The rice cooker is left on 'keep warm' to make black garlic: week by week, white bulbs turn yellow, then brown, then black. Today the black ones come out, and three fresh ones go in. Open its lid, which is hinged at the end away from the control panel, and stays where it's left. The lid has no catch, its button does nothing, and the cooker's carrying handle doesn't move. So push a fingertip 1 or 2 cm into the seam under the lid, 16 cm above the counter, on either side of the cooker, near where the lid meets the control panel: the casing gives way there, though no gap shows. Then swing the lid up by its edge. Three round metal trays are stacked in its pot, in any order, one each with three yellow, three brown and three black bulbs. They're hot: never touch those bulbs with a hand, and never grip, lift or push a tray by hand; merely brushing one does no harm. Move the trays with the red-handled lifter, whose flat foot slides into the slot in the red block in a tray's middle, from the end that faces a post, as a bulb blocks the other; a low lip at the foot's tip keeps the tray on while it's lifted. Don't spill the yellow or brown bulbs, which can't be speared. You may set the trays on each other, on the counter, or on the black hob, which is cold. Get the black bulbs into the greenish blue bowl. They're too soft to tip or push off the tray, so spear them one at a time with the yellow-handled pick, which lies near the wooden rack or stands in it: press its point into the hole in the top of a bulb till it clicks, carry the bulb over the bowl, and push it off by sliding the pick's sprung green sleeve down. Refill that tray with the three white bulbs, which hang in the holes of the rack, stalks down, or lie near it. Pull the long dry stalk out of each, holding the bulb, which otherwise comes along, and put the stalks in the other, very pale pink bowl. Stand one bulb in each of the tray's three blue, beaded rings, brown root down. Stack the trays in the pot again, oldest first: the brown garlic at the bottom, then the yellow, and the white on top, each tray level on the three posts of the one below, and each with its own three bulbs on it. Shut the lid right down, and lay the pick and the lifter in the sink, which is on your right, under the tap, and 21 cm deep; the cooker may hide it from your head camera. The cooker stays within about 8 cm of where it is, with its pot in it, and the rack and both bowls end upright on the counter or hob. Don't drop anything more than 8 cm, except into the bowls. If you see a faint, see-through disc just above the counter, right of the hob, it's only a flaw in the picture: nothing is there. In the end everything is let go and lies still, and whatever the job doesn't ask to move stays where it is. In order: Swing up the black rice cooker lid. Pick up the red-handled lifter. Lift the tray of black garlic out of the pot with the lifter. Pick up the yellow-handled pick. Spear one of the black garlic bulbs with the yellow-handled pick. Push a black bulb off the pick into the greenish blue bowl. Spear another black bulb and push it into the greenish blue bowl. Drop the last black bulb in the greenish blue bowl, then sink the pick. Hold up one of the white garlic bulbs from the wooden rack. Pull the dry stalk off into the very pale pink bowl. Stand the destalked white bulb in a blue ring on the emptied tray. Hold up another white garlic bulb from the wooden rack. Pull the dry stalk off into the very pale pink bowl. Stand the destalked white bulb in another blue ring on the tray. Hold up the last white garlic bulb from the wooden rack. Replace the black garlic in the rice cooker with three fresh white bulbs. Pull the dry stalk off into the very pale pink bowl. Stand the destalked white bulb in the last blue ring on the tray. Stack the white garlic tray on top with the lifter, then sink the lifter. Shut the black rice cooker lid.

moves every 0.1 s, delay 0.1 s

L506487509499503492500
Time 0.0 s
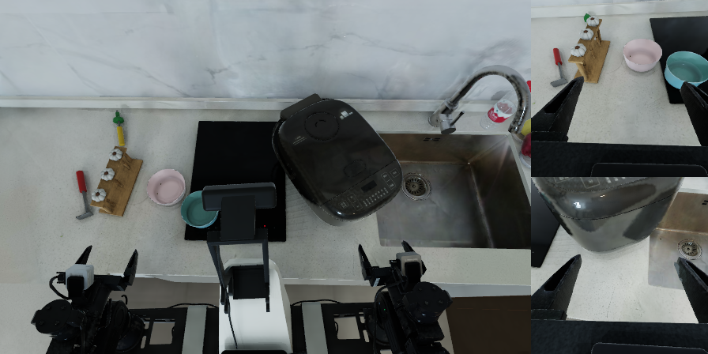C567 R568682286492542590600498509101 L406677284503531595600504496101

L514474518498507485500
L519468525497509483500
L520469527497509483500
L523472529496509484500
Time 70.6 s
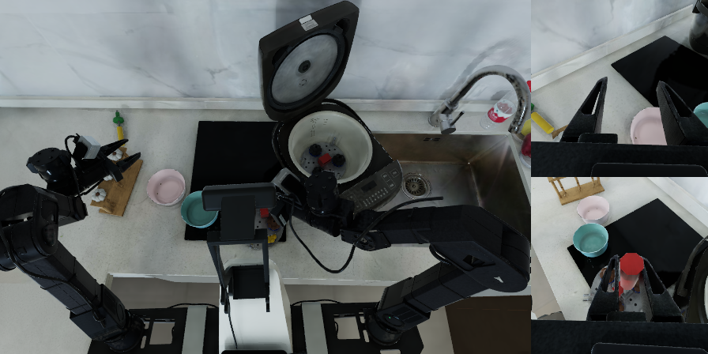C567 R495664314429547552560500580020 L408674351563526573576500435050

R490515485
R496519493
R499519497
R501514500
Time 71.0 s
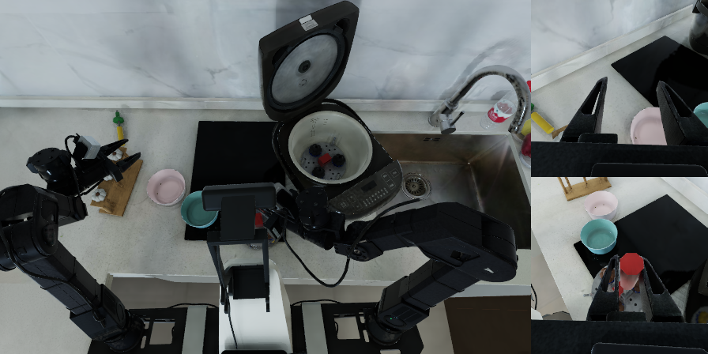C567 R492669310428547551559501581020 L408674351563526573576500435050

R501511501
R500509501
R500509500
R501510499
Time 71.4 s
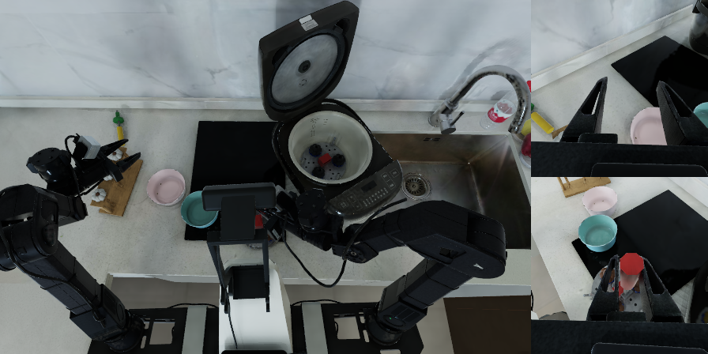C567 R492673310428547552559501581020 L408674351563526573576500435050

R500509499
R500509500
R500509499
R501508499
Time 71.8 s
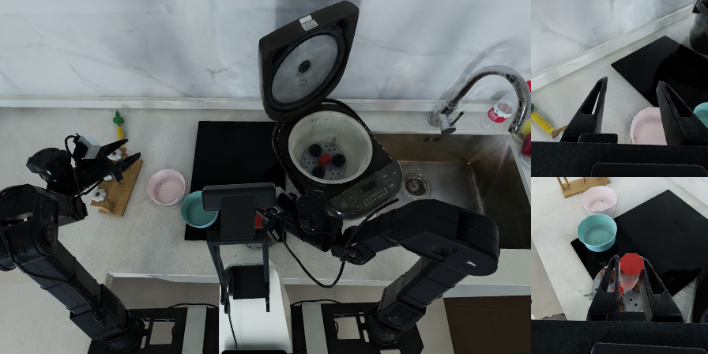C567 R492675310428546552559501581020 L408674351563526573576500435050

R501506499
R501505499
R501505499
R501504499
R501504499
R501504499
R501503499
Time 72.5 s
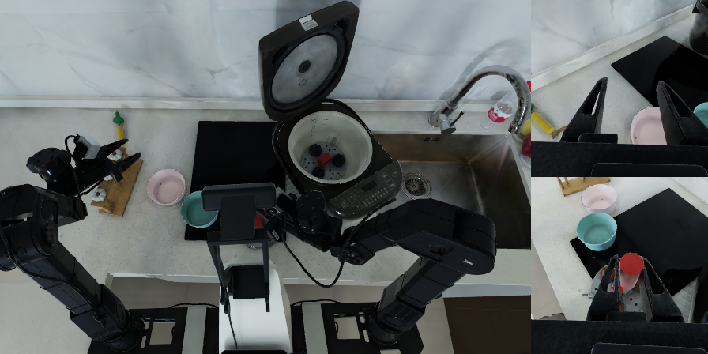C567 R492676310428546552559501581020 L408674351563526573576500435050

R501502499
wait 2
R508501500
R516500501501500499490
R521500502
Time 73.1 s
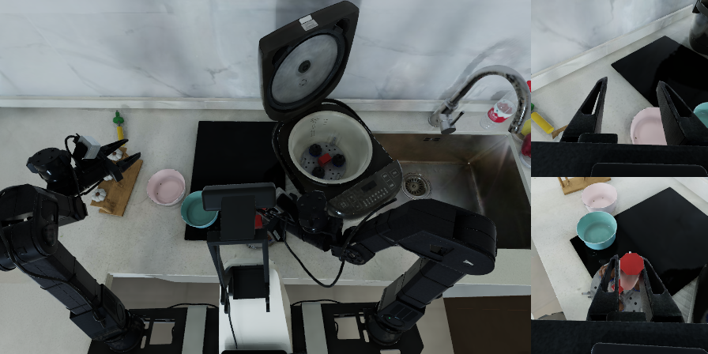C567 R494676310428547551558501581020 L408674351563526573576500435050

R522500502
R516499502
R510499502
R503493500
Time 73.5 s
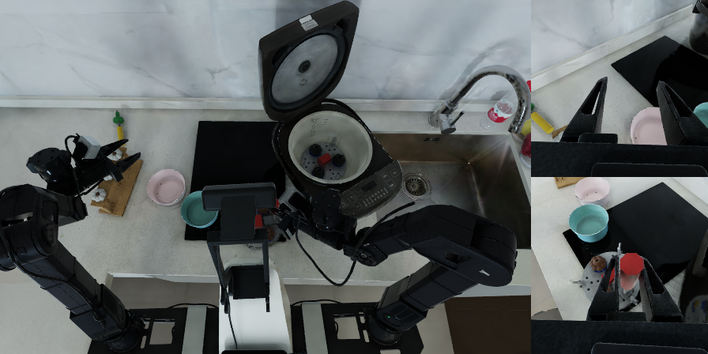C567 R500677311429548552559500581020 L408674351563526573576500435050

R500487499
R499471501500501502490
R500459502500502503490
R512452514502510505490
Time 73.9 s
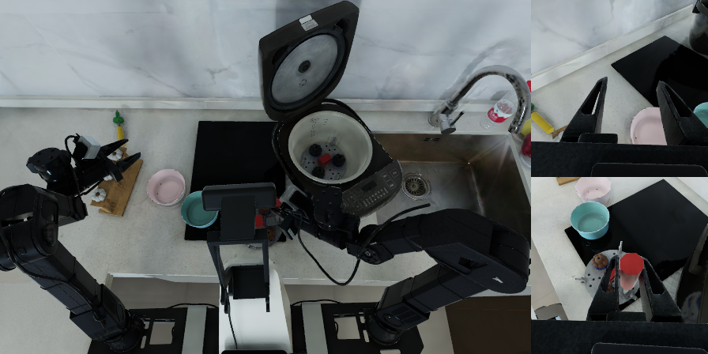C567 R502672311430550551559500581020 L408674351563526573576500435050

R523453522503516506490
R529456525503519506490
R530457524503520506490
R531459524503520505490
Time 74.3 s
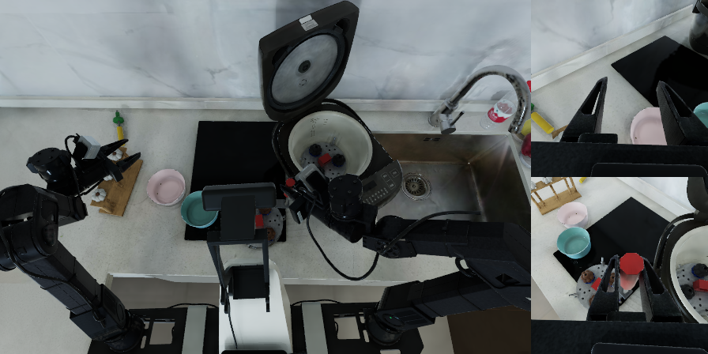C567 R510657319441546566575501566020 L408674351563526573576500435050

R531461523503519505490
R531469522503519505490
R530475521502518504490
R521484514501513503490
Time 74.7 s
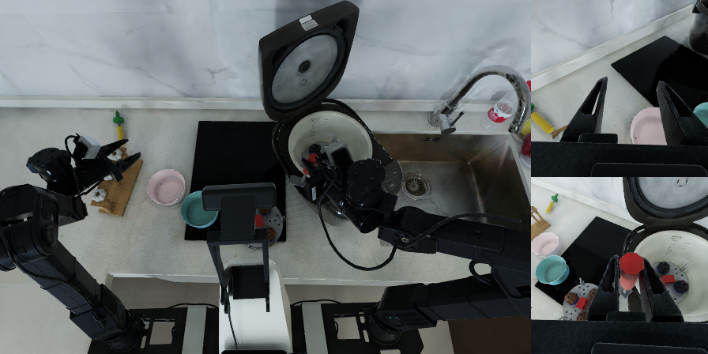C567 R522645328458541581589503545020 L408674351563526573576500435050

R523489515501514502490
R530493518500517501490
R522495513500512501490
R521501512500513500490
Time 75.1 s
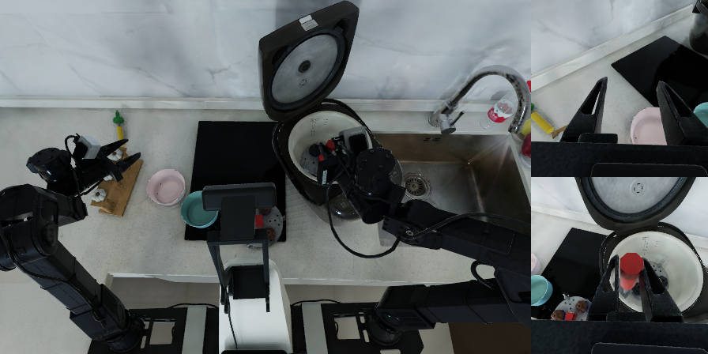C567 R532642334475541588596504526020 L408674351563526573576500435050

R527508515499517500490
R520506512499512499490
R520510509498512499490
R525515510498516499490
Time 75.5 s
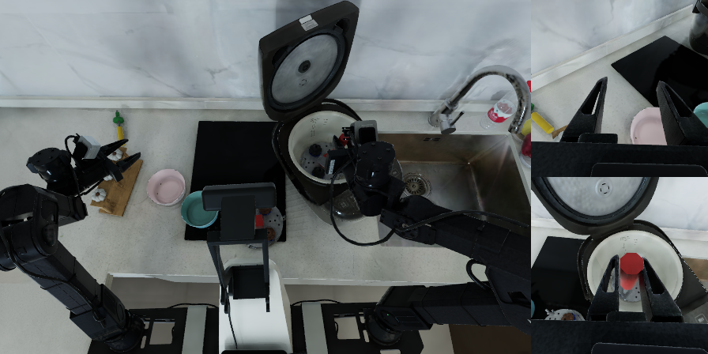C567 R540644339491542590600503509020 L408674351563526573576500435050

R521513508499513499490
R518516507498511499490
R519516506498512500490
R520515506498512499490
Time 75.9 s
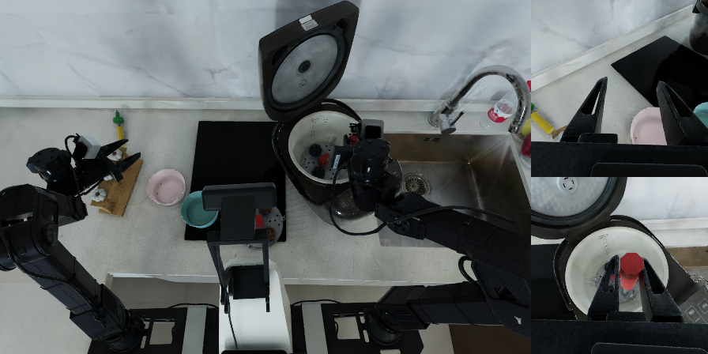C567 R548650342507545589600502491020 L408674351563526573576500435050

R512511504498507500490
R507510502499504500490
R504511501
R502512501500502501490
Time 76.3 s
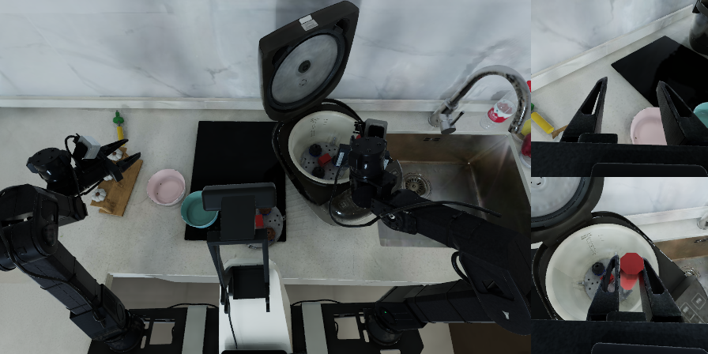C567 R552654344516547587598500482020 L408674351563526573576500435050

R502511501
R502508501500502500490
R502507501
R501507501
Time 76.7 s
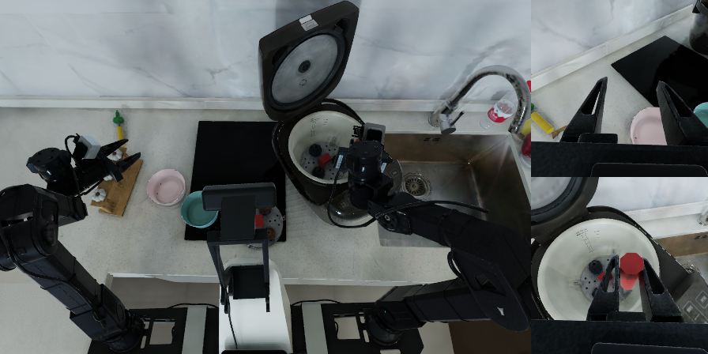C567 R553658344517547587598500481020 L408674351563526573576500435050

R502508500
R501505500
R500502500
hold
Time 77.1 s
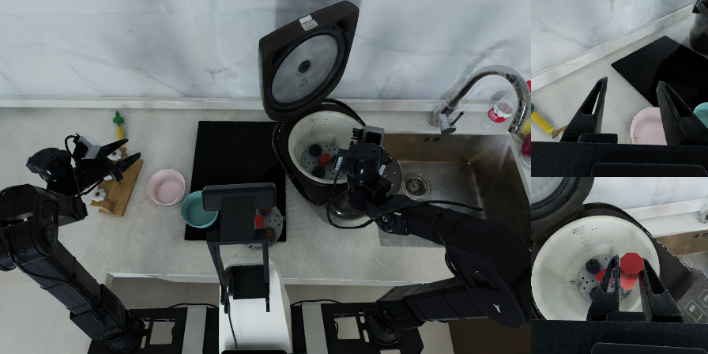C567 R554661344518547586598500480020 L408674351563526573576500435050

hold
hold
hold
hold
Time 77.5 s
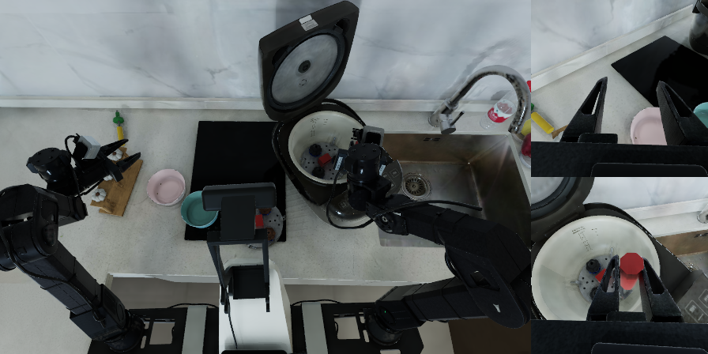C567 R554661344518547586598500480020 L408674351563526573576500435050

R493502505
R487505509
R483506510
R489503506
R495504502
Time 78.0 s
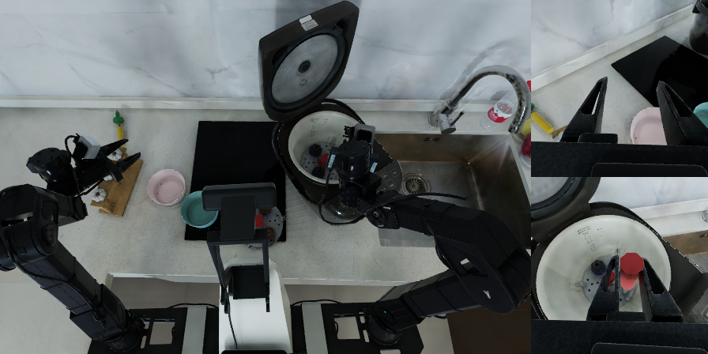C567 R550663347518547586598500480020 L408674351563526573576500435050

R499506501
R500509500
R501510500
R502508500
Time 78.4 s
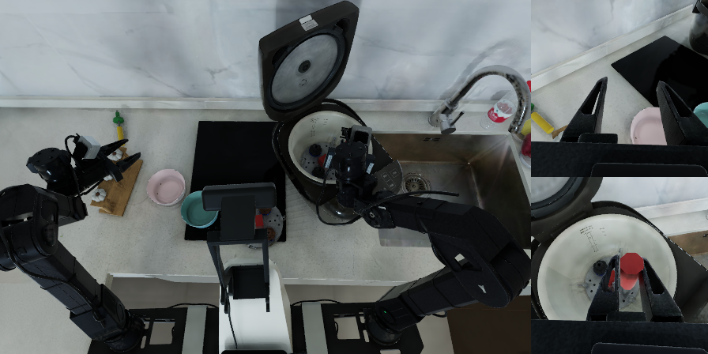C567 R549665347518547587598501480020 L408674351563526573576500435050

R501508500
R501508500
R501506500
R501503500
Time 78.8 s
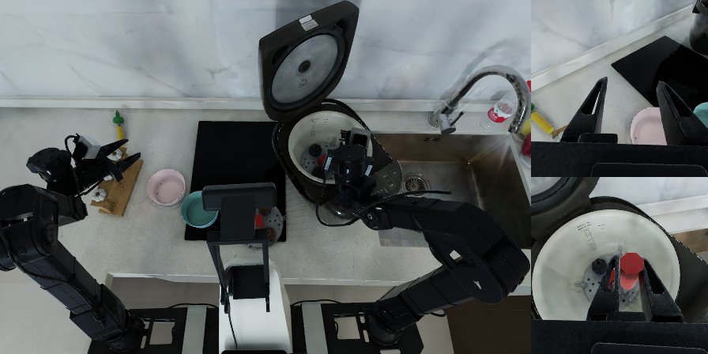C567 R549667347518547587598501479020 L408674351563526573576500435050

hold
hold
hold
R498503502
R495505503
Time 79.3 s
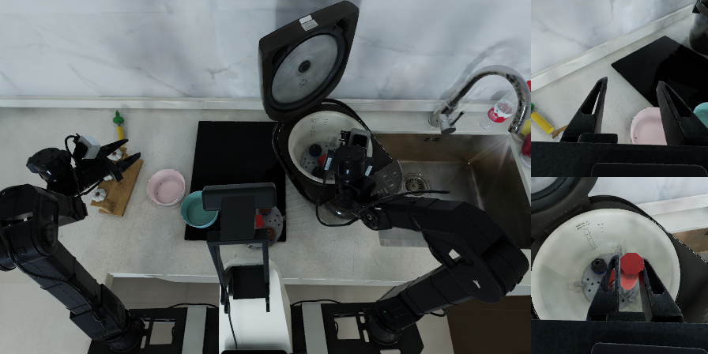C567 R549668347518547587598501479020 L408674351563526573576500435050

R495504502
R496504503
R497504504
R498503504
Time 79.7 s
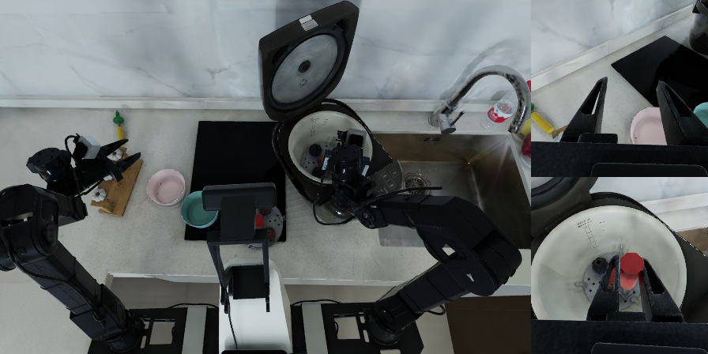C567 R548670348518547586598501480020 L408674351563526573576500435050

R498504504
R498503505
R498503504
R499503502
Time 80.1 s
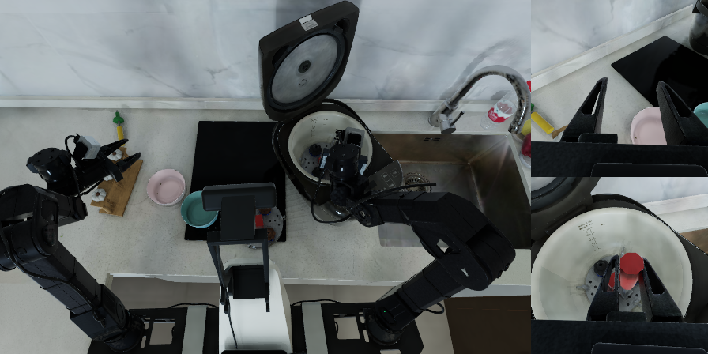C567 R547670350518546587598501479020 L408674351563526573576500435050

R500503500
R500502500
R499502500
R499502500
R500502500
R500502499
R500502499
hold
R498500501
R496499502
R495499504
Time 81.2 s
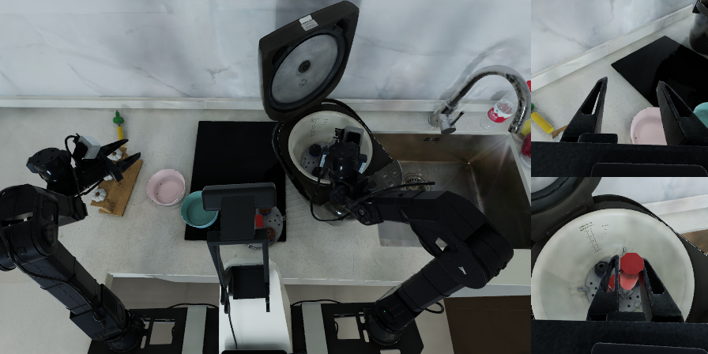C567 R547670351518546587598501479020 L408674351563526573576500435050

R494500506
R495500506
R495500506
R495500506
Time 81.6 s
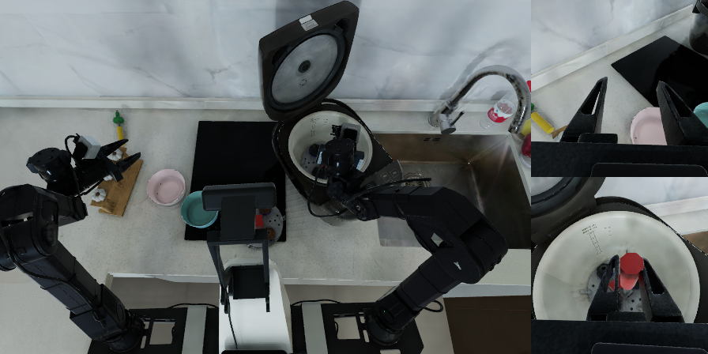C567 R545670353518547587598501479020 L408674351563526573576500435050

R494500507
R496500505
R497500502
R498499500
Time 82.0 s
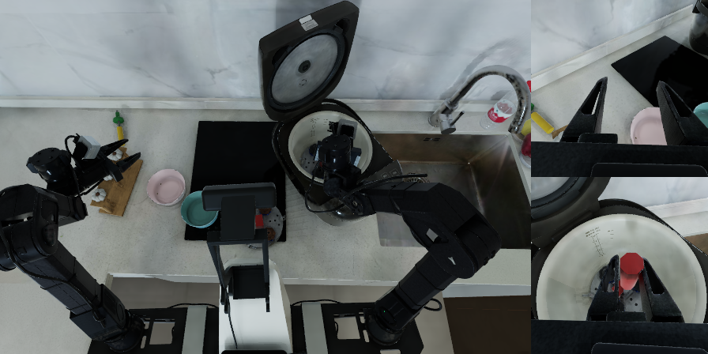C567 R544670355519547587598500479020 L408674351563526573576500435050

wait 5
R498496500
R499493500
R500490501
R501487501
